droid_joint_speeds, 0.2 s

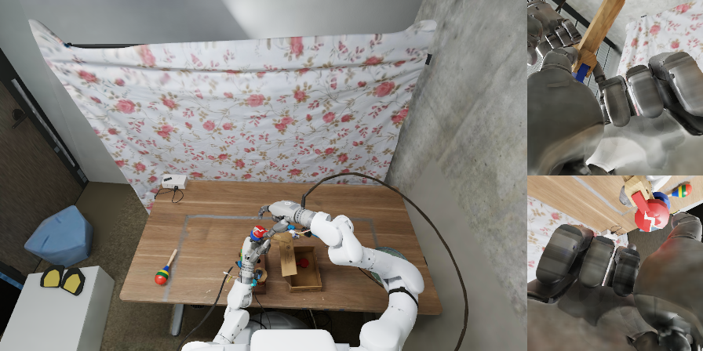R joints 1 -44 -35 -147 -6 -56 56, 430 52 460, -5 43 -90, -97 -23 -5, 60, tips -66 -127 236, -62 -199 237, -29 -144 135, -8 -146 131, 11 -151 124. L joints 71 15 25 -107 -33 -37 -7, 427 40 392, 1 -77 63, 100 -3 -5, 20, tips -65 151 222, -66 180 222, -32 151 125, -12 153 123, 9 160 116. Camera -103 62 1332, 67 0 -75, 0 -100 0

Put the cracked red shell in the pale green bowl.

[-0.01, 0.00, -0.11, -0.02, -0.07, 0.01, -0.07, 0.30, -0.003, 0.006, 0.000, -0.003, -0.008, 0.000, 0.000, 0.000, 0.000, 0.000, 0.000, 0.000, 0.000, 0.000, 0.000, 0.00, 0.00, 0.00, 0.00, 0.00, 0.00, 0.00, 1.00, 0.000, 0.000, 0.000, 0.000, 0.000, 0.000, 0.000, 0.000, 0.000, 0.000, 0.000, 0.000, 0.000, 0.000, 0.000]
